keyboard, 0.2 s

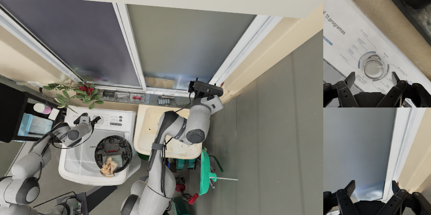R 220 816 326, 29 50 81, 95 -1 -33, 88. L -549 1430 220, 5 92 40, 77 -29 57, 88. Camera 1496, 0 97 23, 100 0 0

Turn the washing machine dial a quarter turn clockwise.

L> d1 s2
